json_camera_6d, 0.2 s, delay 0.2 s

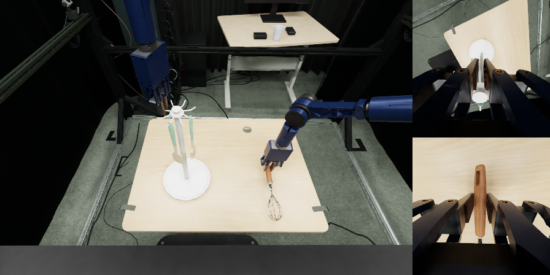R 270 133 858, 0 59 81, 100 6 -4, 20. L -128 -85 576, 1 63 78, 39 -72 58, 8. Base. Camera 803, -1 -63 -77
{"right": {"position": [0.270, 0.133, 0.858], "rotation": [0.067, -0.808, 0.586, 0.998, 0.057, -0.035], "gripper": 0.020}, "left": {"position": [-0.128, -0.085, 0.576], "rotation": [-0.922, -0.296, 0.248, 0.386, -0.717, 0.580], "gripper": 0.008}, "base": [0.000, 0.000, 0.000]}

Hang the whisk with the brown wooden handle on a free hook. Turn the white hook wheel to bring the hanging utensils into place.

{"right": {"position": [0.273, 0.126, 0.840], "rotation": [-0.004, -0.858, 0.514, 1.000, 0.012, 0.028], "gripper": 0.000}, "left": {"position": [-0.125, -0.090, 0.579], "rotation": [-0.859, -0.393, 0.327, 0.511, -0.669, 0.539], "gripper": 0.008}, "base": [0.000, 0.000, 0.000]}
